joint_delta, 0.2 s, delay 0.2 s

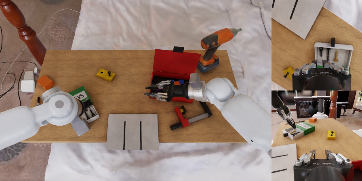R joints 8 45 -52 74 59 -4 -47, 589 -25 220, 19 89 -42, 98 -21 0, 30. L joints -42 -30 81 -116 18 8 64, 499 222 201, 42 0 -91, -55 79 -26, 17. Camera 147 -7 987, 50 3 -87, 6 -100 -1

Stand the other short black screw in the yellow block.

R500500500500500500500501 L505509498503482498497499
